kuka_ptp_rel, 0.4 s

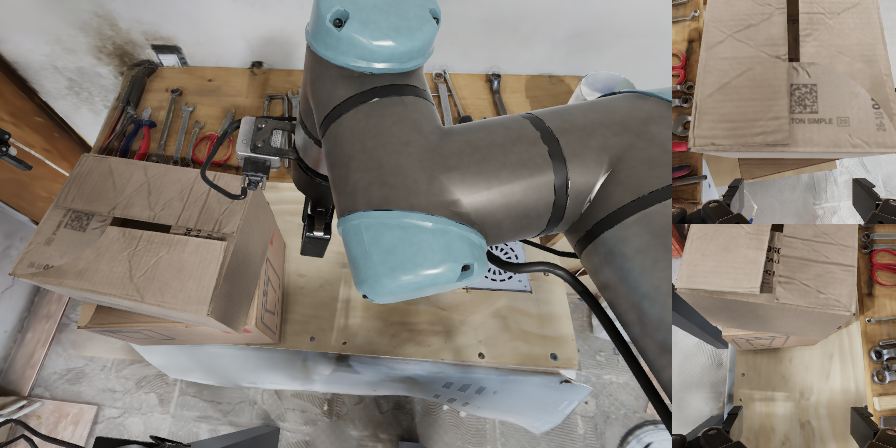R joints 107 -98 105 -106 -79 107, 399 4 447, 8 22 -97, 100 -1 9, 88. L joints 105 -92 101 -92 -107 -68, 414 473 423, -3 -30 -95, -99 11 0, 87. Camera 171 -66 886, 43 8 -90, 8 -100 -5

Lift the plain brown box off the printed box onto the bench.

R: PTP_REL {A1 4.22, A2 2.78, A3 1.35, A4 -5.53, A5 -0.30, A6 5.06}
